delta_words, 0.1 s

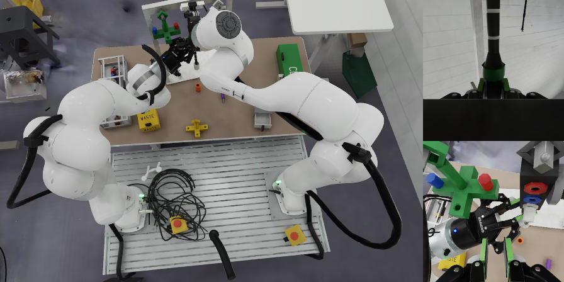R -99 746 666, -41 76 50, 89 22 40, 25. L -88 818 758, 74 -21 63, -65 0 76, 26. Camera 1127, -1 94 34, 100 1 0

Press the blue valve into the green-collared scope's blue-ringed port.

R left 24 up 11 near 6 tipaway 4 cw 5 tipright 3 open 1 L right 0 tipaway 0 close 26
